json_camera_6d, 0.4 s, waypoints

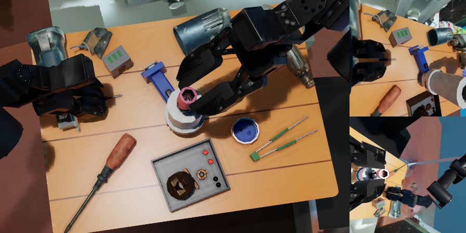R 26 -35 809, -71 48 52, -46 -87 17, 28. L -155 -37 1027, 50 6 87, 21 96 -18, 8. Camera 1016, 0 -19 -98
{"right": {"position": [0.026, -0.035, 0.809], "rotation": [-0.536, 0.124, -0.835, -0.464, -0.870, 0.168], "gripper": 0.028}, "left": {"position": [-0.155, -0.037, 1.027], "rotation": [0.844, -0.271, -0.464, 0.207, 0.961, -0.185], "gripper": 0.008}}

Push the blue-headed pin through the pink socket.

{"right": {"position": [0.025, -0.038, 0.819], "rotation": [-0.597, 0.192, -0.779, -0.488, -0.858, 0.163], "gripper": 0.015}, "left": {"position": [-0.155, -0.036, 1.027], "rotation": [0.843, -0.272, -0.464, 0.207, 0.960, -0.186], "gripper": 0.000}}
